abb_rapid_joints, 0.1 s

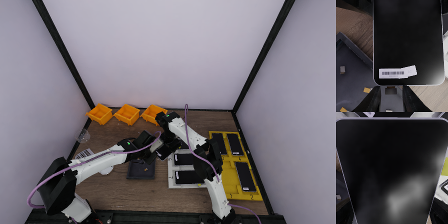R joints 35 127 116 -80 -1 80, 347 -56 104, -2 0 -100, -71 -70 2, 76. L joints -43 94 65 -30 3 2, 293 26 110, 33 -38 -86, -72 -69 3, 22. Camera -83 -48 859, 69 0 -73, 2 -100 1
T_ROB_R: MoveAbsJ [35.4,126.9,116.5,-79.8,-0.6,80.3], vmax, fine, tool0;
T_ROB_R: g_MoveTo 76.0;
T_ROB_L: MoveAbsJ [-43.1,94.4,65.4,-30.3,3.5,2.1], vmax, fine, tool0;
T_ROB_L: g_MoveTo 22.0;

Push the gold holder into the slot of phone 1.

T_ROB_R: MoveAbsJ [35.4,127.2,117.0,-79.8,0.2,80.2], vmax, fine, tool0;
T_ROB_R: g_MoveTo 34.9;
T_ROB_L: MoveAbsJ [-43.2,92.6,63.2,-30.2,3.0,1.9], vmax, fine, tool0;
